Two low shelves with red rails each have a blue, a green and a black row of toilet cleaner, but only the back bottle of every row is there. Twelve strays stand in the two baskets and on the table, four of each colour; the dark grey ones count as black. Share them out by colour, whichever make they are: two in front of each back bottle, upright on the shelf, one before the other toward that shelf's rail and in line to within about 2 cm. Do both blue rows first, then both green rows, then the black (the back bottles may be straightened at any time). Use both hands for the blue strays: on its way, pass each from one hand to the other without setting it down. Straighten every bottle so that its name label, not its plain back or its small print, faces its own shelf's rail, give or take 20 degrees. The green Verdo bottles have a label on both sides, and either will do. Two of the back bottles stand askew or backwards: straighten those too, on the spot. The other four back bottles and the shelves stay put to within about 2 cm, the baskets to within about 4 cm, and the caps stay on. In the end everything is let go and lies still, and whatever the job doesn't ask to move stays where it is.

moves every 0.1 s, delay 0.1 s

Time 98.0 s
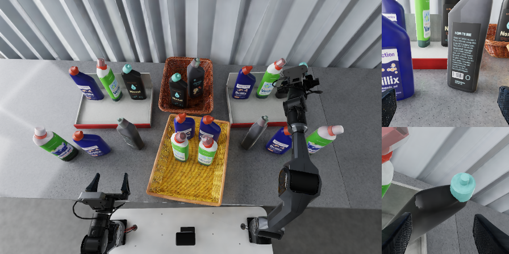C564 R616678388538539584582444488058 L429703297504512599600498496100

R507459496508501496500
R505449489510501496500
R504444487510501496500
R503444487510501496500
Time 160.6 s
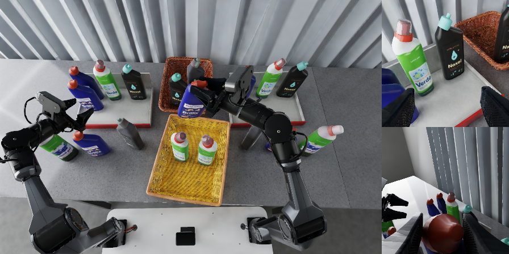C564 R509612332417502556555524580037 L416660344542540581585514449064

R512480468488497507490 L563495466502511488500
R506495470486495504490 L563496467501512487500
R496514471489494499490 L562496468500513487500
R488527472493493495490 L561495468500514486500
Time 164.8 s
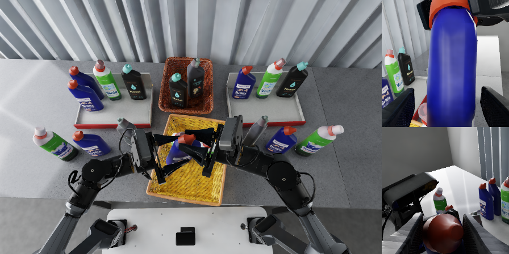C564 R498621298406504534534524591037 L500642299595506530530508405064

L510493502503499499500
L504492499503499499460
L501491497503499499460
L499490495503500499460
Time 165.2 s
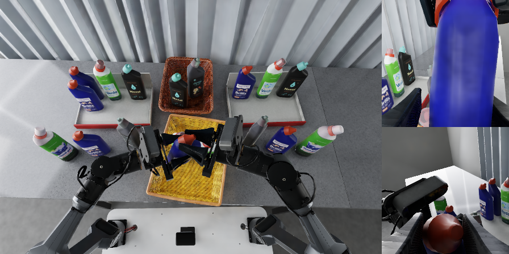C564 R498621298406504535535523591037 L503642300595506530530507405042

L498490497503499499460
L497491497503499499460
L497491497503499499460
L498491497503499499490
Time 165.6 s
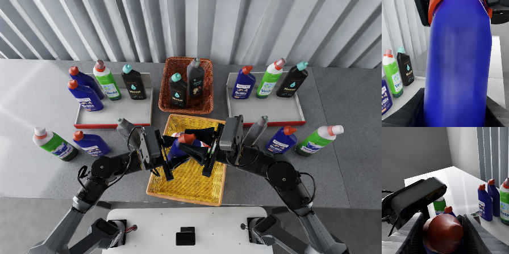C564 R498621298406504535534523591037 L503642300595506530530507405041

L498492498503499499490
R507518497497497494529 L497491497503499499490
R514535493495496488529 L497490497503499498490
R527534490494496489524 L497491497
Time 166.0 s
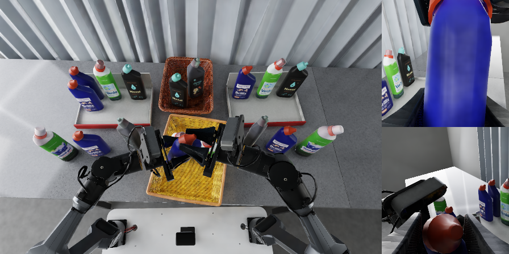C564 R501620297406504534534523591060 L503642300595506531531509405041

R533534488494496490505 L497490496
R534531503492499492500 L498489495
R531527516490502494500 L498489494501501497490
R530526541487507495500 L499480496497502494490
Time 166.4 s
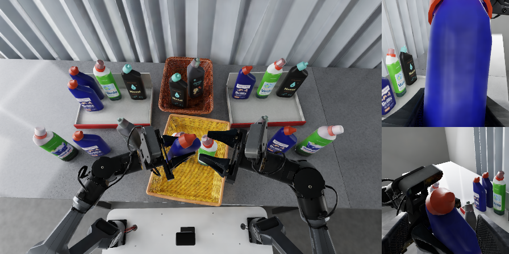C564 R514622295408508537538522590064 L503643301595506532531509405041

R531525559485511496500 L500473499493503491490
R531527571484512497500 L502458507490504487490
R531531576482512497500 L503449515488504484490
R529535577482510496500 L503448531493500486490
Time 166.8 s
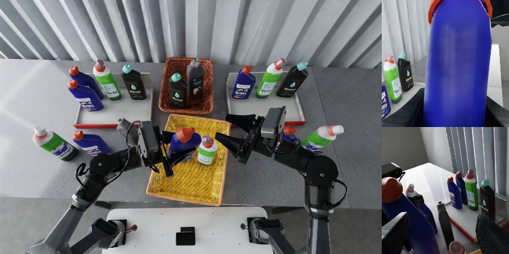C564 R525622313415511551552528581064 L504633303595500530530499405041

R529536576482508496500 L502449542498496488490
R525530570485506497500 L503461554505493493490
R522526566487505498500 L504470562509490496490
R516523558489503499500 L505486565508489499490
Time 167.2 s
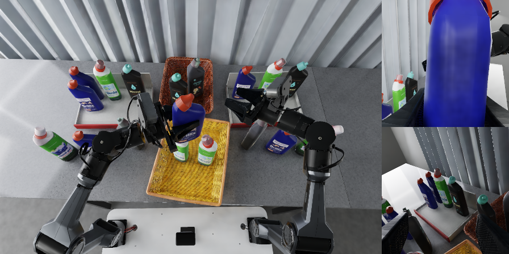C564 R534625336422517560561535571064 L507622320593492535535497406041

R512520552491502500500 L505497564506490500490
R504517540493501501500 L508507557504493502490
R498514530495501502500 L511510551503496503490
R496515516496500501500 L518507539503501503490
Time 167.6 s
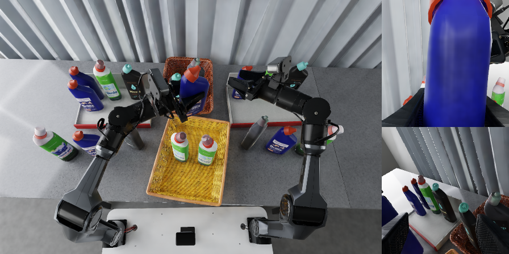C564 R538626351424517563563539567064 L512629344590495543543499410041

R495515507496499499500 L522504528504504503490
R496516501495498498500 L525504520505506504490
R497516500495498498500 L526505514506507504490
R498517500495498498500 L526504507507508504490
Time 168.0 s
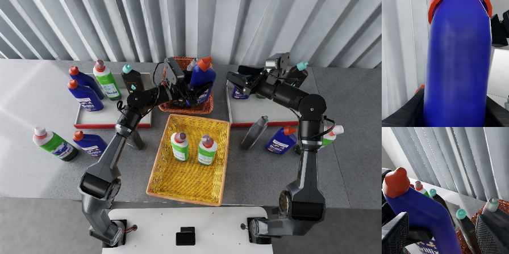C564 R536625353424515563563540566064 L519641358591501541541500409041

R498517500495498498500 L525502502507507504490
R498516500495498498500 L519497497507506504490
R498513499496498498500 L513492494507505502490
R498508498498498499500 L504477488507503500490
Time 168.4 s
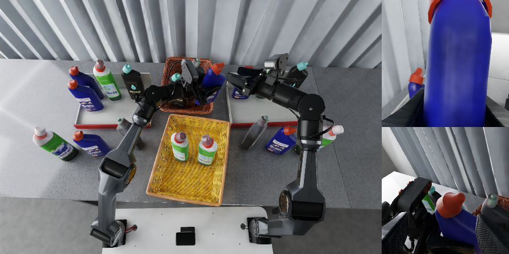C564 R536628353424518562564541565064 L530658367594511533533503406041

R499505498 L497463483508502497490
R499501498 L493453480508501496490
R500498498 L492447479509500495490
R500497498 L492447479509500495490
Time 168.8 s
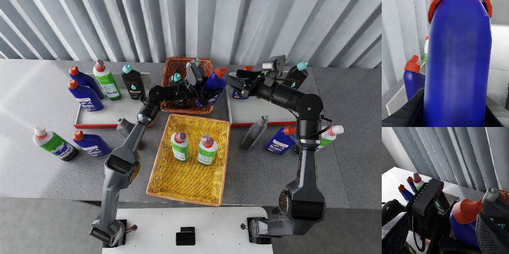C564 R536631353424520561563542565064 L531663367594513531531502405041

R500497499 L492448480509500495490
R500497499 L493451481508500495490
R500497499 L494460484506500496490
R500498499 L496474489504500497490
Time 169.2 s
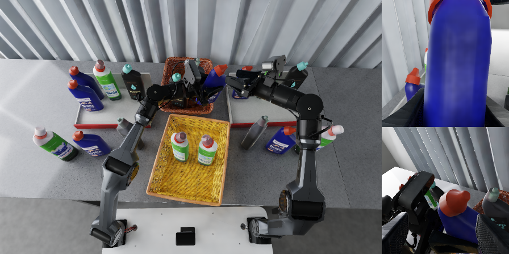C564 R536630353423520561563542566064 L530654365594509532531506405041

L498489495
L500502501
L501508504
L501508504
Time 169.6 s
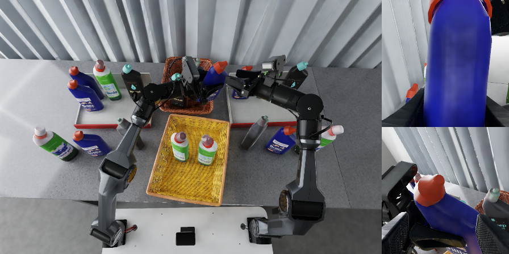C564 R536630353423519561563542566064 L529647362595506532531509405041

L501507504
L501506504
L501505503
L500502502
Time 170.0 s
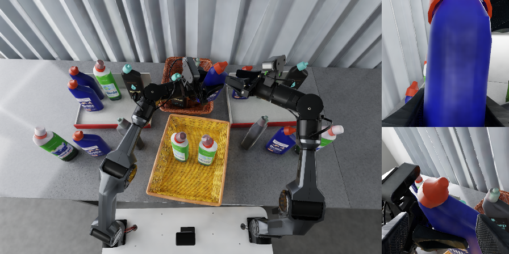C564 R536630353423519561563542566064 L529649362595506532531508405041

hold
hold
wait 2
R493498506502501499500
R485495511505502498500
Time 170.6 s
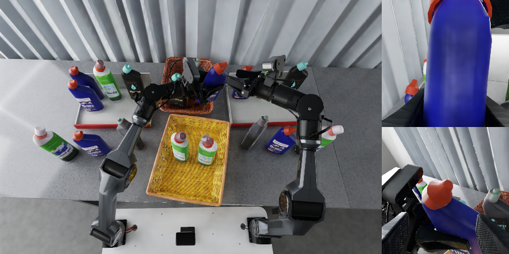C564 R536630353423519561563541566064 L529649362595507532531508405041

R478495516505502498500
R475499520504502498500
R479504521
R482507521
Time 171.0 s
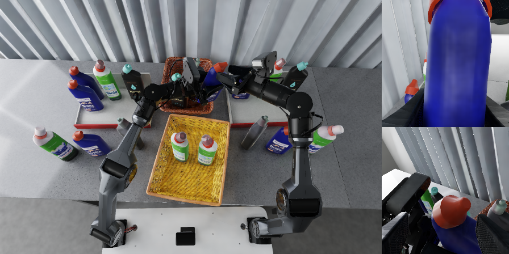C564 R528628356423517562563536568064 L529649363595507532531508405041

R489506517499501499500
R493504513
R497502508500501500460
R498502505500501500460
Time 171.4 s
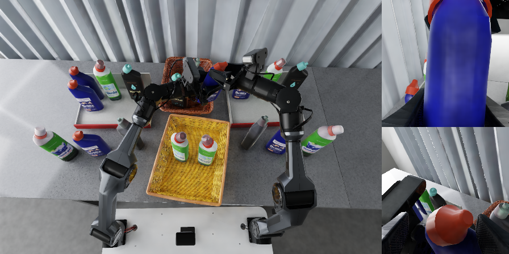C564 R524630360423518561563537568057 L529649363595507532531508405041

R499501504500501499460
R499501502500501499462
R499500502500501499463
R499501502500501499463
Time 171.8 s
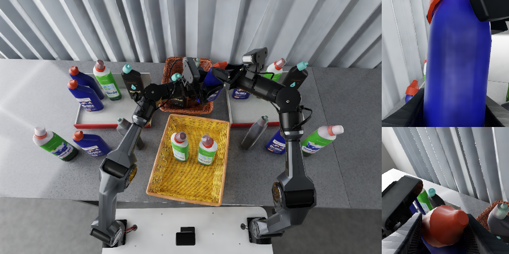C564 R525630360424518562564537568039 L529649363595506532531508405041

R499501502
R499501502
R499497501501501501490 L492521498499502505540
R500494500 L484542496497504511540
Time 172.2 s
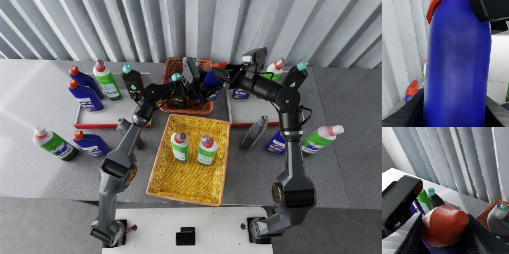C564 R524630361424519562564537567039 L529649362595506532531508405046

R501493500 L466541488496504511540
R503483496504501503490 L452546485493504510534
R504473492507501505490 L441553483489499513519
R503468489508501505490 L436556481487494516508
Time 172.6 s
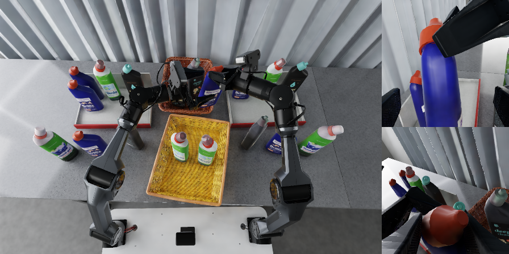C564 R523638363424526560565539566039 L513650357593511534533510406098

R508475492508502503490 L434558479486489519500
R512481495508503500490 L432563479484486520500
R521494500507504496490 L431566481483483520500
R529504505506506492490 L430568482483481519500
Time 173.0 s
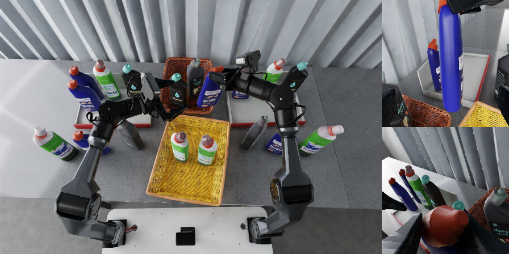C564 R525639364425527560566537566039 L490653348583525549548511413099

R540516513505508490490 L429569483483480518500
R547525518505510488490 L428569483482479517500
R551529521504511490490 L427570483481478515500
R552530523504512493490 L425570482481476514500
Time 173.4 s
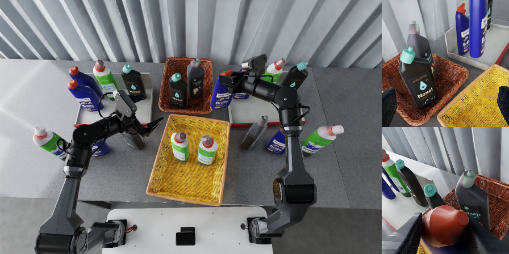C564 R537653369433537565575529560039 L466659339564538567567515427099

R550525523504512496490 L426572482479475512500
R546523524504511498490 L427573482477474509500
R540517523504510500490 L430575482475474506500
R535512521505510501490 L432577481474475503500
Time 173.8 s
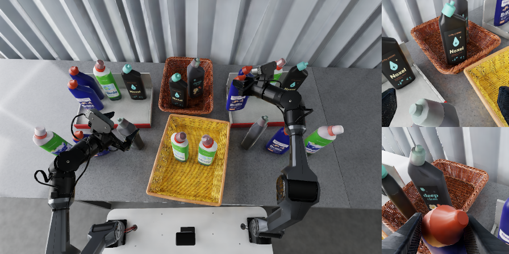C564 R553668377444542571583526550039 L443666329539547579585515449099

R528506517505509501490 L436578480473475501500
R523501515506508501490 L439579478473476499500
R517495511505506502490 L441580479473475497500
R513491508505505502490 L442580479473476496500
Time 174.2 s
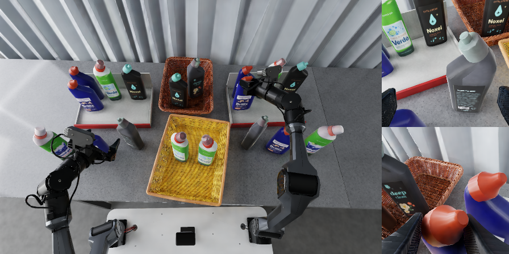C564 R561676384451541577587527541039 L425675320516555582596509475099

R508485502505502501490 L445576484476477494500
R504481498505501500490 L447571488479478493500
R501479495505499500490 L457564499483483494500
R500477494506499500490 L465557508487487495500
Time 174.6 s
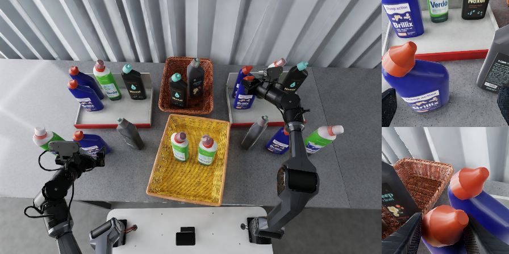C564 R563678386453541578588527539039 L410684316499560580600503499099

R500477494505499500490 L476548514490493497500
R500478494505499500490 L485542517492496497500
R500479494505499500490 L490543513490499496500
R500481495504499500490 L493547509487500496500
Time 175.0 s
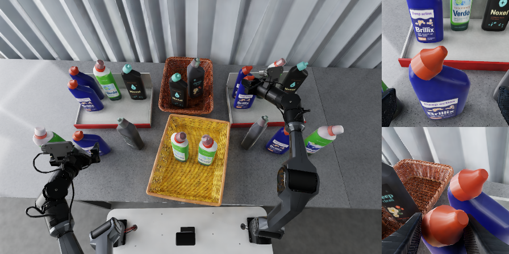C564 R563677386453540579588527539039 L406682319492553585600503508099

R499486496503499500490 L494550506484501496500
R498492497 L494551504483502497500
R498499498 L494551504483502497500
R499502500 L494551504483502497500
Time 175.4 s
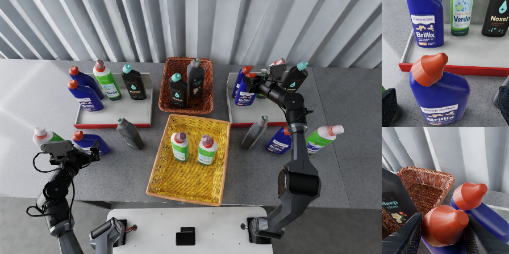C564 R563672385453537580588525540039 L406682320492553585600502508099

R499503501 L495545503485501497500
R500502501 L496534503489501498500
R500502501 L497522503493501498500
L498511502496500499500
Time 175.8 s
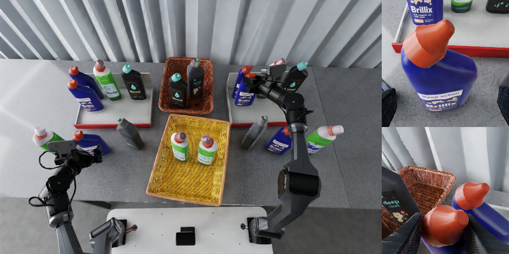C564 R563672384452537580588525541039 L405694320495564577600501506099

L499504501
hold
hold
hold
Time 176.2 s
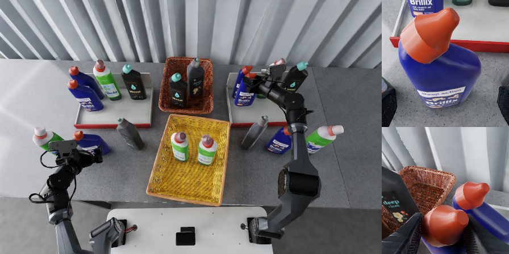C564 R563672384452537580588525541039 L404695320495565576600501506099

hold
R500509500499500500490
R501518500498499501490
R501522501
R502521501
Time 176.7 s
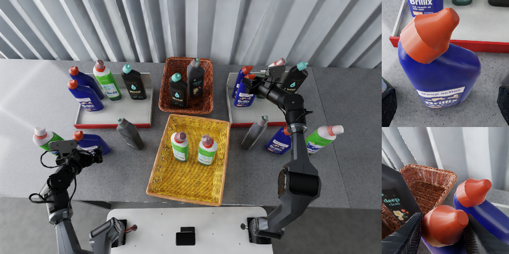C564 R562674384451537579587526542039 L405695320495565576600500506099

R503518501
R502514501
R502511500
R501510500498500500490
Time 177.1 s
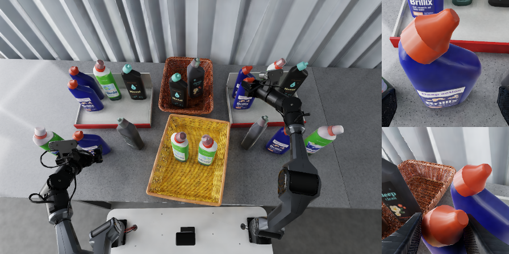C564 R563679384451537579587526541039 L405695320495565576600501506099

R500516499496498499490
R499523498495497499490
R499528497493497498526 L500507508500501500500
R498531496492496497526 L499515515500502500500
